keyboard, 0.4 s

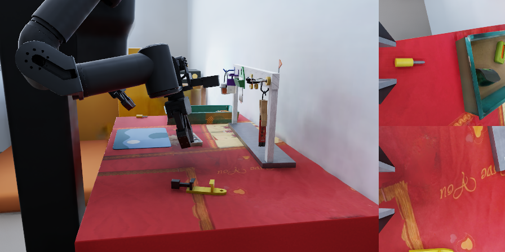R -6 253 841, 24 96 -11, -17 -7 -98, 49. L -283 276 1504, 64 76 -6, -10 0 -100, 44. Camera 334, 0 24 97, 100 0 0

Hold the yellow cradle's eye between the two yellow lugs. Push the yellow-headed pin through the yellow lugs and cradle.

R> a9 f5 s46 i2 e1 j7 x5 L> x1
